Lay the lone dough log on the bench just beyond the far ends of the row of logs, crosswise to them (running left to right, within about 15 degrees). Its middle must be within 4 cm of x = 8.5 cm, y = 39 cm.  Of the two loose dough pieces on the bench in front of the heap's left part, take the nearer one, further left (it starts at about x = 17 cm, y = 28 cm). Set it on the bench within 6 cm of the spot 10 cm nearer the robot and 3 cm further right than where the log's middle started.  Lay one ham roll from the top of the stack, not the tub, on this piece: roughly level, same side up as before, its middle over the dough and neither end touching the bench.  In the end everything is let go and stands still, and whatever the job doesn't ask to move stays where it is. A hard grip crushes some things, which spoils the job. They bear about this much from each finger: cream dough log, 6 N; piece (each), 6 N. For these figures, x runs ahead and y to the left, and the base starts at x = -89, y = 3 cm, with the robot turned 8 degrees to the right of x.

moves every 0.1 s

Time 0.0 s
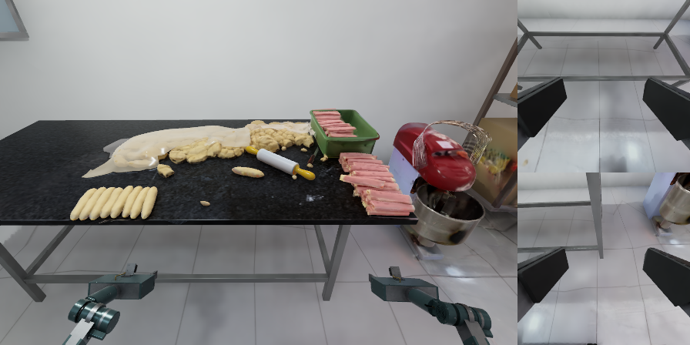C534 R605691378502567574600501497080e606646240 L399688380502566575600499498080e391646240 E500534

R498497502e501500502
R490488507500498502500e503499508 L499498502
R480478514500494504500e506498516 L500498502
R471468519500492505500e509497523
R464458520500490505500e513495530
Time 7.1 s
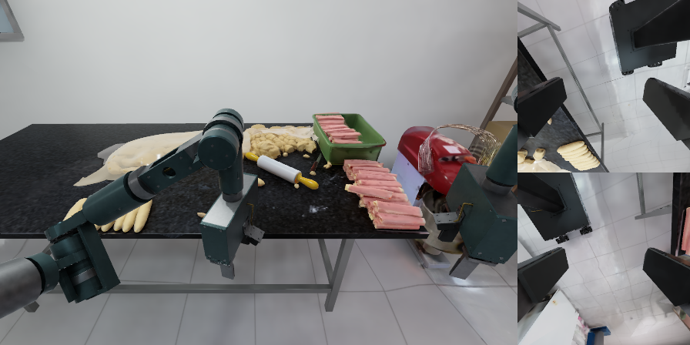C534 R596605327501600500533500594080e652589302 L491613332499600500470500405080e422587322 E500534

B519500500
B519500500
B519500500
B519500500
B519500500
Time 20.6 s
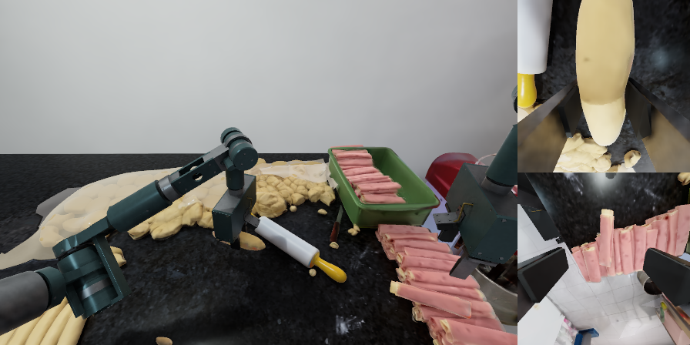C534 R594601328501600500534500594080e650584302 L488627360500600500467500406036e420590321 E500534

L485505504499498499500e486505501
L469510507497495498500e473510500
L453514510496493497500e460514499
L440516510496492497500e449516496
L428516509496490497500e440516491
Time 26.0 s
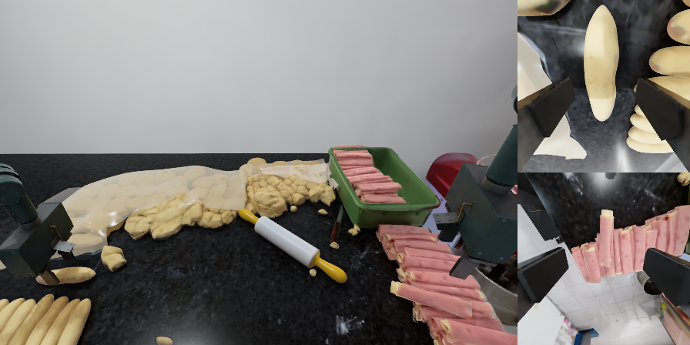C534 R594601328501600500534500594080e650584302 L374640348498600498509499400064e331591280 E500534

L500487501
L500487500
L500487500e497491501
L500487501e497490502
L499492501
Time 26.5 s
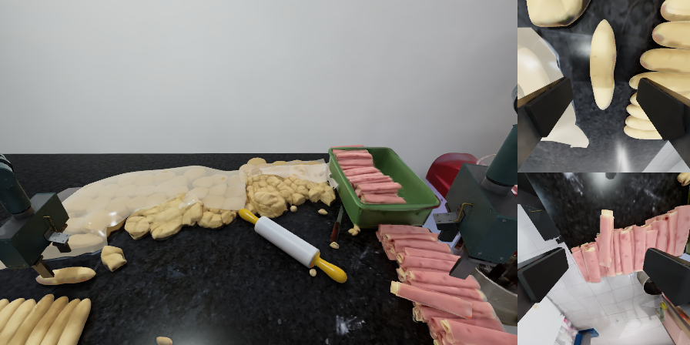C534 R594601328501600500534500594080e650584302 L374633348499600499510499400066e330587282 E500534

L500498501
hold
hold
L503500502500503499500e500499501
L514502507500510498500e504498509
L526502514500518498500e510495520
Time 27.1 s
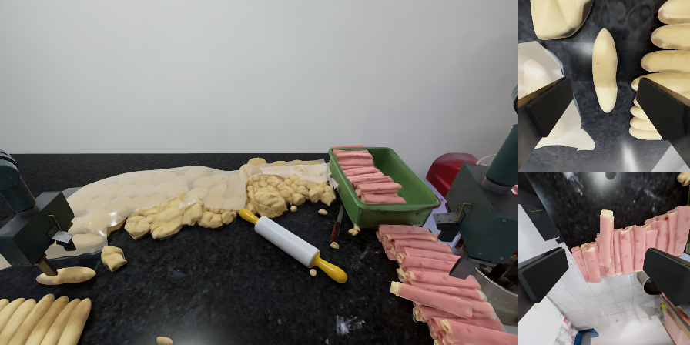C534 R594601328501600500534500594080e650584302 L378634350500600499499499400066e332586285 E500534

L535501519500524498500e515492528
L539500521500528499500e518488532
L539498521501528500500e519485532
L534496519501526501500e518483528
L526496514501521502500e515485522
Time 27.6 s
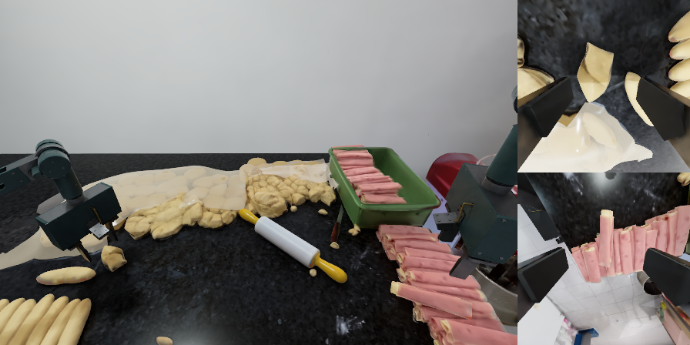C534 R594601328501600500534500594080e650584302 L397634360500600499451499413066e341580299 E500534

L516496509501512501500e509490513
L506498504501504500500e503496505
hold
hold
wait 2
L499506499500499500495
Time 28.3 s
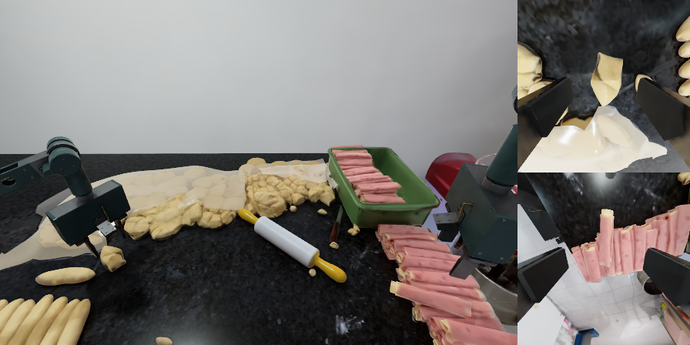C534 R594601328501600500534500594080e650584302 L400633362500600500445500417064e343578302 E500534

L497511499500498501495
L497513498499497501500
L498513498499497500500e503518497
L499513499e504520496
L501513500
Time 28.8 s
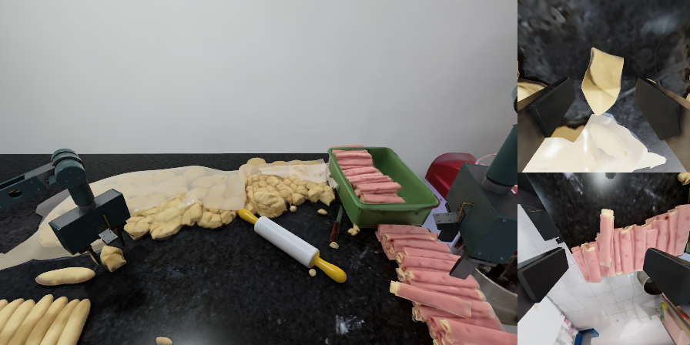C534 R594601328501600500534500594080e650584302 L399640361498600499448498415062e343583301 E500534

L500513499
L500513499
L500511500
L500509500e503512498
L500507500e503512498
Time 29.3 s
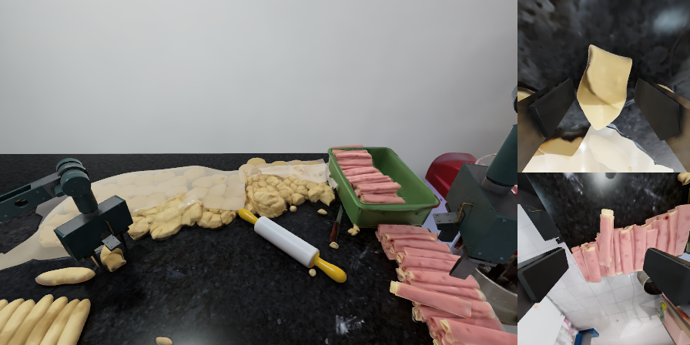C534 R594601328501600500534500594080e650584302 L399646361499600499448499415062e344587299 E500534

L501505499
L500502500500500500476
L501501500500500500476
L500500499500500500493
hold
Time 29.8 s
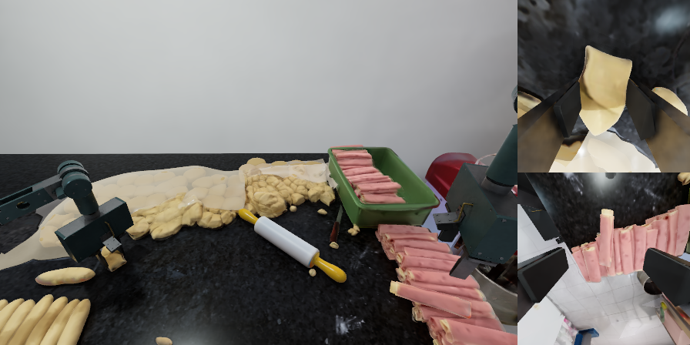C534 R594601328501600500534500594080e650584302 L399647361499600499448498415040e344589299 E500534

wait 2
L500497500
L500494500
L501491500
L500488501
L500488501
L500488500
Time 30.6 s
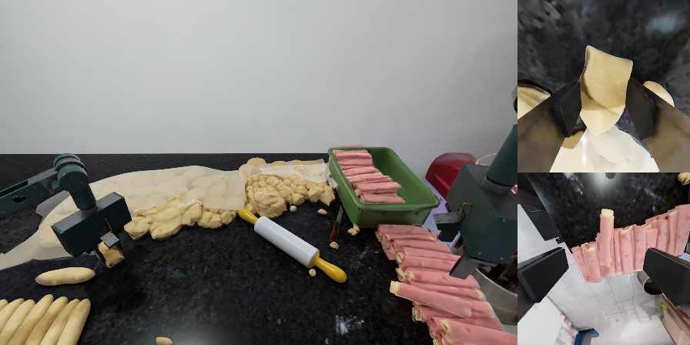C534 R594601328501600500534500594080e650584302 L399643361499600499448498415039e344587300 E500534

L500488500
L501488500
L500488500
L500488500
L501488499
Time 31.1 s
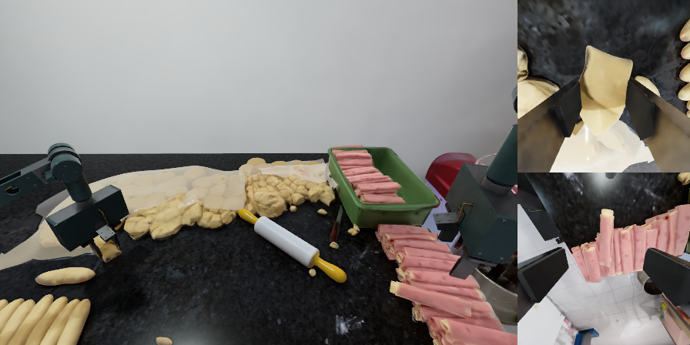C534 R594601328501600500534500594080e650584302 L399636361499600499448498415039e344584301 E500534

L500488499
L500488500
L500488500
L501487499
L501487499
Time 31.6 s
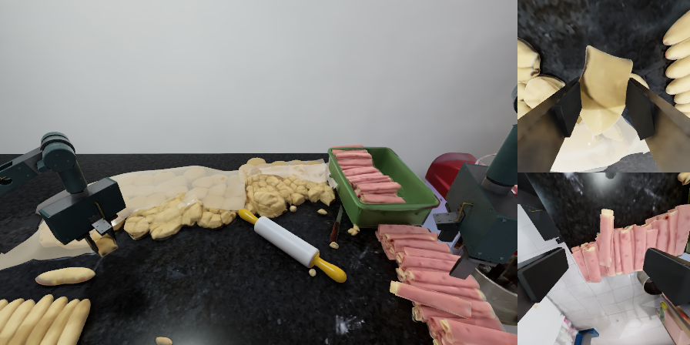C534 R594601328501600500534500594080e650584302 L399629360499600499448498415039e344582302 E500534

L500493500
hold
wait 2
L502500500e500501500
L506502500500498500500e503502502
L512504501500495499500e507504505
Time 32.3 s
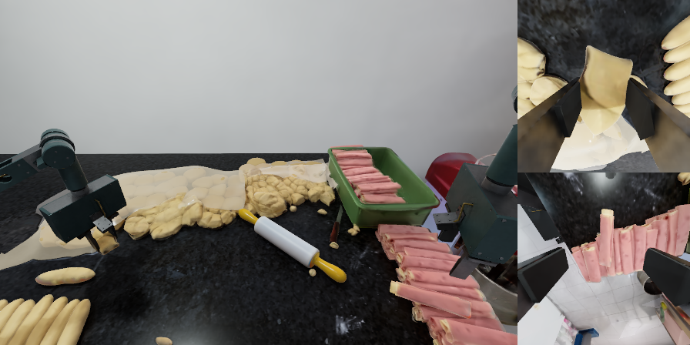C534 R594601328501600500534500594080e650584302 L400628360499600499449499414039e345582303 E500534

L519505501499494499500e512506509
L525507501498493500500e517507512
L531508501498491499500e520508514
L536508500499489499500e523509514
L539508499498488500500e527509516
